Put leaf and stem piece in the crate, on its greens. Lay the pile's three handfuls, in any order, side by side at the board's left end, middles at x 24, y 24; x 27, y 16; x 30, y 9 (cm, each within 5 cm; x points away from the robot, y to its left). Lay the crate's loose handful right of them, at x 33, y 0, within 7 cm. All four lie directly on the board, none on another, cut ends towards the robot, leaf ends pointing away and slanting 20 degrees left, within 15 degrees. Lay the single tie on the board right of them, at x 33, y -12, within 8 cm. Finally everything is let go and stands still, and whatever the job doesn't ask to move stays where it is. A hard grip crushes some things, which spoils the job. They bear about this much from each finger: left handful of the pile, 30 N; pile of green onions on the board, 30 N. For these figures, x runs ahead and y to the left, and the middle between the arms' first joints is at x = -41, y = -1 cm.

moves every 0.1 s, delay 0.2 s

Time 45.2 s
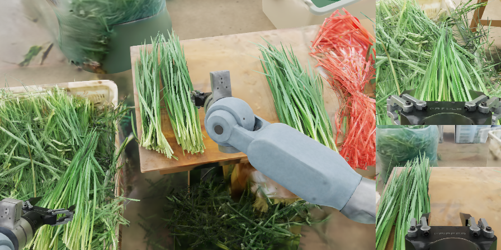C562 R520704386489571570599500516061e598642275 L411744319512579560598500481103e363608243

R561496490498500500510
R560496491498500500515
R561496491498500499511
R560500492499500499512
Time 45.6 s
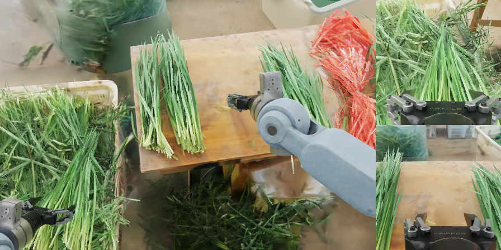C562 R545702382489573568599500515077e614635264 L411744319512579560598500481103e363608243

R561505491499500500508e527480472
R554511490498500500505e522482476
R550512493
R533511494
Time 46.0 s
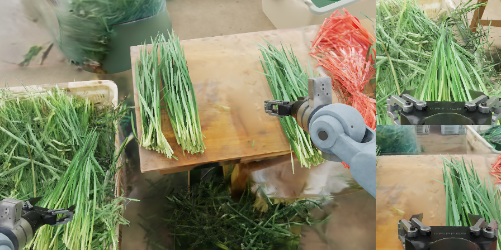C562 R570704378490574567599500515089e625629253 L411744319512579560598500481103e363608243

R524510494
R509507496
R503504497e501495501
R499502498e500495503
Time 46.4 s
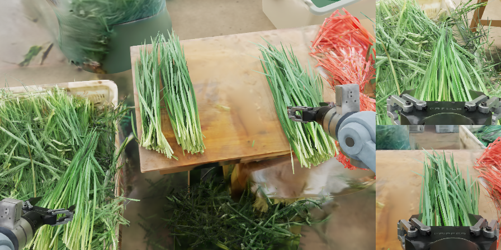C562 R580707376490574567599500515090e628627248 L411744319512579560598500481103e363608243

hold
R498500500
R498500500
hold
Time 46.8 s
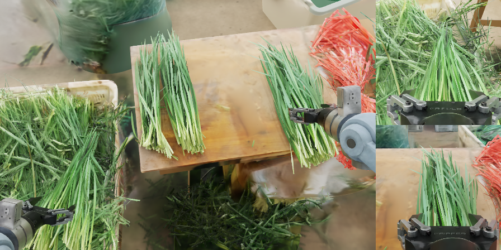C562 R580707376490574567599500515090e628626248 L411744319512579560598500481103e363608243

hold
R499506506
R498513513
R500521512
R502526507
